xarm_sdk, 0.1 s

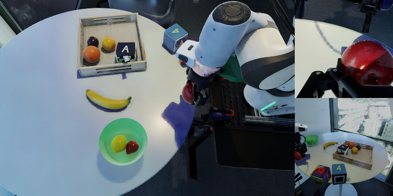R 322 72 73, 1 1 -100, -22 98 1, 75. Camera 465 406 676, 2 -45 -89, -100 -7 1
arm.set_servo_cartesian([321.8, 71.8, 73.3, 179.5, 0.7, -167.4])
arm.set_gripper_position(721)

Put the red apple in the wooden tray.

arm.set_servo_cartesian([348.2, 36.3, 120.5, 179.7, 0.2, -170.0])
arm.set_gripper_position(522)
